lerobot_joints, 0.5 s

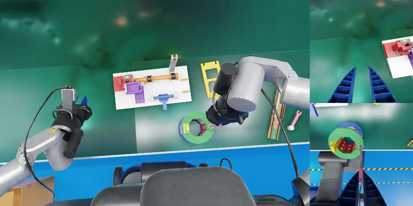R joints -91 -77 86 -124 -107 78 -26, 219 -205 256, -26 -1 -97, 1 -100 1, 8. L joints -8 83 -45 -131 4 47 11, 358 302 152, 67 -6 -74, -8 -100 0, 26. Camera 184 21 1071, 15 -1 -99, -6 -100 0
{"right_j1.pos": -90.8, "right_j2.pos": -77.0, "right_j3.pos": 86.0, "right_j4.pos": -124.4, "right_j5.pos": -107.5, "right_j6.pos": 78.4, "right_j7.pos": -26.4, "right_grip.pos": 7, "left_j1.pos": -8.1, "left_j2.pos": 83.4, "left_j3.pos": -45.2, "left_j4.pos": -131.3, "left_j5.pos": 3.8, "left_j6.pos": 46.5, "left_j7.pos": 11.0, "left_grip.pos": 26}

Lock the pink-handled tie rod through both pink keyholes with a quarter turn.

{"right_j1.pos": -89.2, "right_j2.pos": -76.0, "right_j3.pos": 87.2, "right_j4.pos": -123.8, "right_j5.pos": -105.5, "right_j6.pos": 76.8, "right_j7.pos": -26.4, "right_grip.pos": 0, "left_j1.pos": -8.1, "left_j2.pos": 83.4, "left_j3.pos": -45.2, "left_j4.pos": -131.3, "left_j5.pos": 3.8, "left_j6.pos": 46.5, "left_j7.pos": 11.0, "left_grip.pos": 26}
